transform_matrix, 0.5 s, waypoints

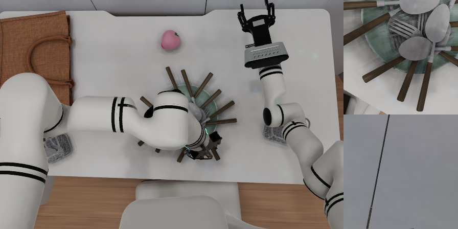R 600 -203 180, 99 12 -5, 13 -96 24, 62. L 199 -66 145, -12 -26 -96, 58 -80 15, 25. Camera 158 -9 889, 18 6 -98, -1 -100 -6
right matrix: 0.021 0.129 0.991 0.600 0.240 -0.963 0.120 -0.203 0.971 0.235 -0.051 0.180; gripper: 0.062
left matrix: 0.803 0.584 -0.121 0.199 0.541 -0.799 -0.263 -0.066 -0.250 0.146 -0.957 0.145; gripper: 0.025

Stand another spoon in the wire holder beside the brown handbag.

left matrix: 0.895 0.425 -0.135 0.179 0.420 -0.905 -0.062 -0.095 -0.149 -0.001 -0.989 0.145; gripper: 0.027
